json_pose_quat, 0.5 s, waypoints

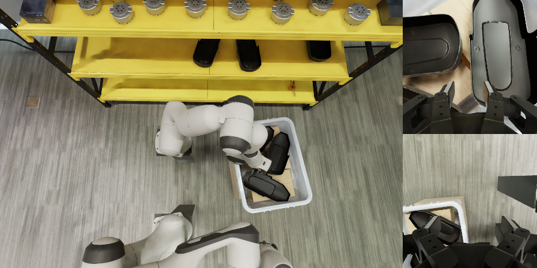R 338 -252 711, 0 -2 -100, -100 0 0, 85. L 481 90 356, 36 -19 -92, -49 -87 -2, 40. Camera 125 4 1648, 0 23 -97, 100 -2 0
{"right": {"position": [0.338, -0.252, 0.711], "rotation": [0.006, 0.707, -0.707, 0.009], "gripper": 0.085}, "left": {"position": [0.481, 0.090, 0.356], "rotation": [0.045, 0.946, -0.251, 0.200], "gripper": 0.040}}

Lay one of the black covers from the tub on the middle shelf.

{"left": {"position": [0.507, 0.071, 0.279], "rotation": [0.044, 0.949, -0.244, 0.197]}}
